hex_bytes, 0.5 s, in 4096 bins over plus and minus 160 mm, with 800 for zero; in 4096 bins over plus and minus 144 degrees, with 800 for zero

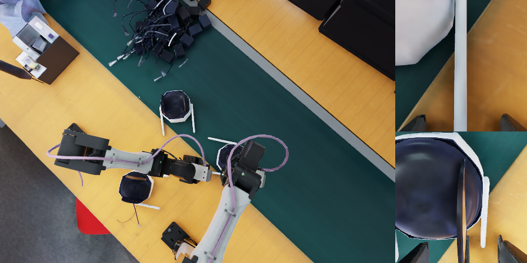R 105 839 -34, 2 100 4, -20 4 -98, 45. L 0 963 -41, 67 73 -12, -17 0 -99, 45. Camera 983, -2 99 12, 100 2 0

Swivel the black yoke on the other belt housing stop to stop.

7FE8125C08728268017D38A97E55807FE7E67FE7D6
